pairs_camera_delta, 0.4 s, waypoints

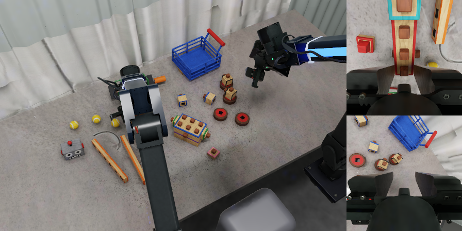R 252 -172 1138, -25 -2 97, 30 -95 6, 45. L -131 7 1196, -10 38 92, -91 34 -24, 31. Camera 1037, -1 -59 -81

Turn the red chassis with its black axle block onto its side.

R: position x=+0 y=+0 z=+0 rotation rx=+0.0 ry=+0.0 rz=-0.1 grip=+1 | L: position x=-3 y=+6 z=+4 rotation rx=-0.1 ry=+0.2 rz=+0.3 grip=-31
